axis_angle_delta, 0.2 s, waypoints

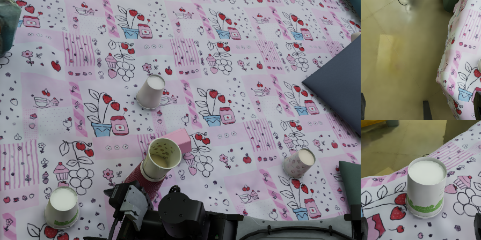R 238 -6 121, 65 59 -48, 68 -74 1, 97. L 269 277 322, 46 1 -89, 3 -100 0, 98. Camera 76 199 846, 32 -53 -79, -50 -80 33

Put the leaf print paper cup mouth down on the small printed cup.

right position: 0.3 -0.4 -1.1; rotation: 0.29 0.30 -0.91 2.2; gripper: 9.8
left position: 0.0 0.0 0.0; rotation: 0.44 -0.57 -0.69 0.1
